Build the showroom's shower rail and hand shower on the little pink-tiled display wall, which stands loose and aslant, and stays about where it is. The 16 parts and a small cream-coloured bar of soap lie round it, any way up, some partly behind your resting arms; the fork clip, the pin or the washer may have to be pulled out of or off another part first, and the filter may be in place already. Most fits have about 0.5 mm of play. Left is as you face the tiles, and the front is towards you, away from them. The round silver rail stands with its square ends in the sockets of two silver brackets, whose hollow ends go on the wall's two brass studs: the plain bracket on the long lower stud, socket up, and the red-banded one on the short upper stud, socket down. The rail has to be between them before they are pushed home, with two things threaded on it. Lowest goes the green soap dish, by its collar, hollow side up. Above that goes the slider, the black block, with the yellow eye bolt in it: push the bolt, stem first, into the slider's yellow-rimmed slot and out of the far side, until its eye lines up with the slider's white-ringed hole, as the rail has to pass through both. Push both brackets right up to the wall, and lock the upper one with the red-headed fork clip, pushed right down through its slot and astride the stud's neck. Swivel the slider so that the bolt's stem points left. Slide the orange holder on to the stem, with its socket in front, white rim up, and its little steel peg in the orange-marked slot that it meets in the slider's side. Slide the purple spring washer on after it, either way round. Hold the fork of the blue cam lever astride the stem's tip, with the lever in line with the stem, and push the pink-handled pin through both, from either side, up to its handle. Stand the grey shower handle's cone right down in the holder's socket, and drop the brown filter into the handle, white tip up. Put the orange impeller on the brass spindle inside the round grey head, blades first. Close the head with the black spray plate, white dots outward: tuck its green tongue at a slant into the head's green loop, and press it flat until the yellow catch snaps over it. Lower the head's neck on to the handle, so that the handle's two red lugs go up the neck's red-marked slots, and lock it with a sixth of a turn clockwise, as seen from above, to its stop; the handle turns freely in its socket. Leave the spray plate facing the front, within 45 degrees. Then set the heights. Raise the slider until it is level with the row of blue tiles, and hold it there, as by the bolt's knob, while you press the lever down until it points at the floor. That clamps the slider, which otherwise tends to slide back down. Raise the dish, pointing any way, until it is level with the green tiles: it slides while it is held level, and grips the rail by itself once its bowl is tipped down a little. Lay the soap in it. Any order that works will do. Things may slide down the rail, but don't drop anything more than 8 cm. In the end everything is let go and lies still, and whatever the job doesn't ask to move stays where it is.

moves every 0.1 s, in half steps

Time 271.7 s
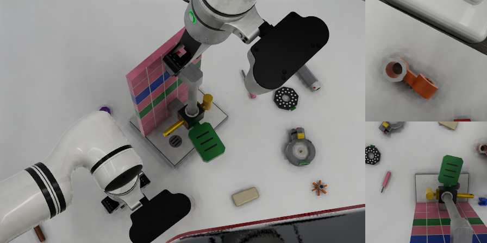C569 R501642327482597519428500431035e565574299 L475708291495600505422500437032e440607257

L504506499e499494508
L504506499e499492508
L501502504
hold
hold
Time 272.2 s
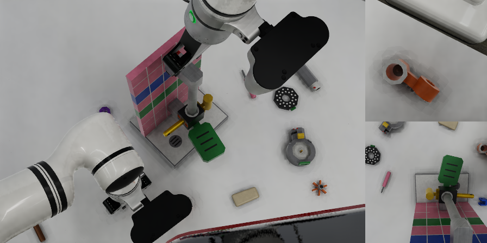C569 R501642327482597519428500431035e565574299 L476709290495600505422500437032e440606258

hold
hold
L500500500500500500468
L500500500500500500468
L500500500500500500480
L500500500500500500482
L500500500500500500482
L500500500500500500482
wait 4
L500480500
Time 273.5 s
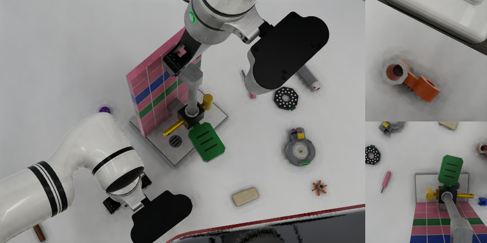C569 R501642327482597519428500431035e565574299 L476709290495600505422500437019e440606258

L500460500
L500456502500492498490
L498462502500484500490
L498474502500474500490
L504484503500466500490
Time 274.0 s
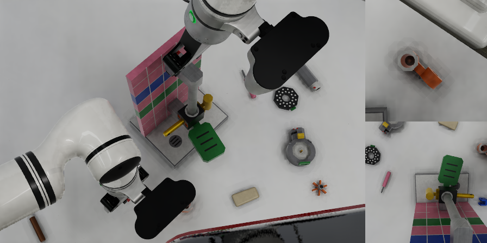C569 R501642327482597519428500431035e565574299 L475700291495600505433500426019e437604259

L504492503500464500490
L506496501500464500490
L504500501500464500490
L504502501498464500490
L504506501498464500490
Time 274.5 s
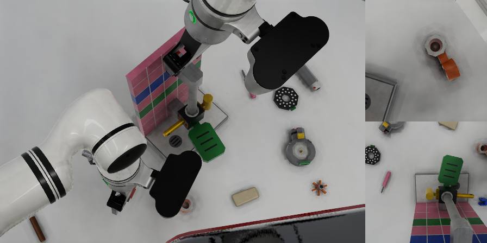C569 R501642327482597519428500431035e565574299 L476700292494600503462500407019e440606258

L506510501500464500490
L506514499500464500490
L504516499500468500490
L504512499500478500490e509498506
L507510497500490500490e505494509
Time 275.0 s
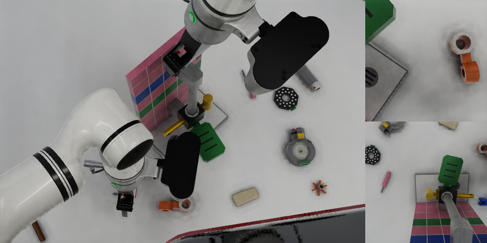C569 R501642327482597519428500431035e565574299 L477703292493600501488500401019e443607258

L502510500
L500510502
L502510500500498500490
L504510499
L502510498
